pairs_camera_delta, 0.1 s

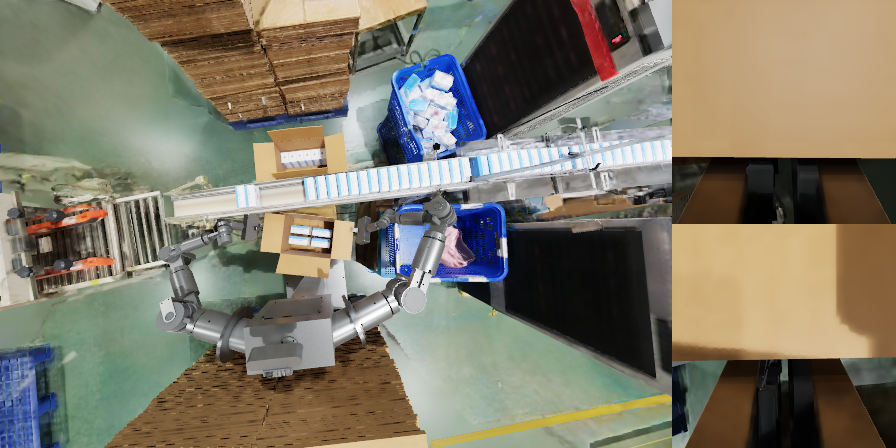R 113 73 1329, -50 25 83, 12 -93 35, 3. L -482 37 1328, 49 10 87, -9 99 -7, 4. Camera 1592, 0 -4 -100

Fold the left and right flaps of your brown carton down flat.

R: position x=-1 y=-1 z=-14 rotation rx=+0.4 ry=+0.4 rz=-0.5 grip=-1 | L: position x=+2 y=-2 z=-14 rotation rx=+0.1 ry=+0.1 rz=+0.0 grip=-1
